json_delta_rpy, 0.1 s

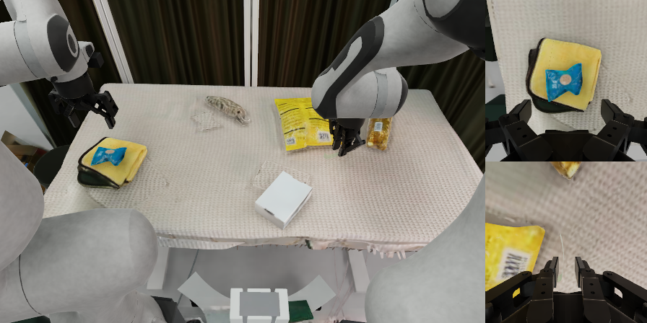R 513 -203 45, 0 0 -100, -85 -52 0, 22. L 415 443 162, 0 0 -100, 4 -100 0, 85. Camera -118 0 699, 64 8 -76, 11 -99 -1

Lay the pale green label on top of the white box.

{"right": {"position": {"x": 0.1, "y": 0.2, "z": -2.9}}}
